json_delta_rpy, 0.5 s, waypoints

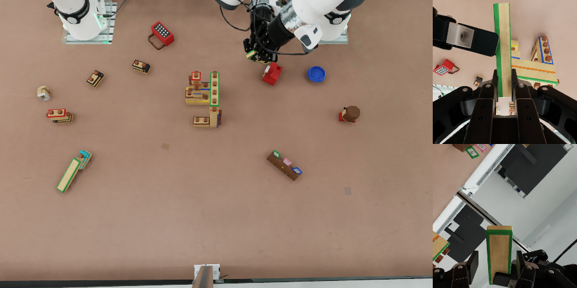R 309 180 252, 99 -10 7, 1 66 75, 52. L 331 156 282, -5 -44 -90, 99 10 -10, 16. Camera 885 16 1050, -32 2 -95, 1 100 2

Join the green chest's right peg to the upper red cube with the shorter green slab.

{"right": {"position": {"x": 8.1, "y": -3.1, "z": 6.1}, "rotation": {"roll": 0.3, "pitch": 0.1, "yaw": -0.5}, "grip": 0.58}, "left": {"position": {"x": -0.8, "y": 0.0, "z": -0.1}, "rotation": {"roll": 0.6, "pitch": -0.1, "yaw": 0.1}, "grip": 0.00}}
